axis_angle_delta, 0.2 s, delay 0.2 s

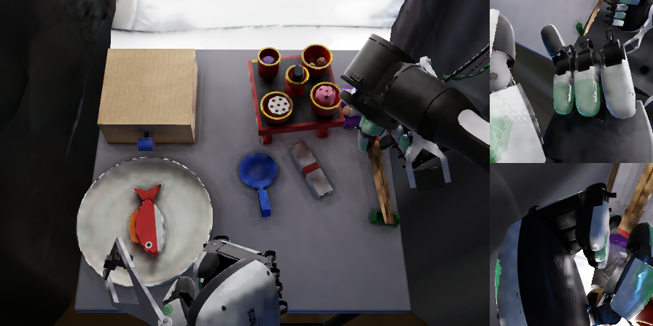R 487 -204 32, 51 37 -77, -8 92 39, 15, tips 37 90 72, 38 50 77, 11 74 12, 24 73 -4, 37 72 -19. L 261 40 130, 14 5 -99, 42 -91 1, 35, tips 50 -104 60, 49 -44 64, 29 -76 1, 46 -71 -7, 57 -73 -27. Camera 149 0 702, 41 0 -91, 0 -100 0

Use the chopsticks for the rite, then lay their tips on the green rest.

right position: 0.0 0.0 -1.2; rotation: -1.00 0.06 0.01 3.0; gripper: 0.0; thumb: 0.0 0.0 0.0; index: 0.0 0.0 0.0; middle: 0.0 0.0 0.0; little: 0.0 0.0 0.0
left position: 0.0 0.0 0.0; rotation: 0.71 0.59 -0.38 0.1; gripper: 4.0; thumb: 0.0 0.1 0.0; index: 0.0 -0.1 0.0
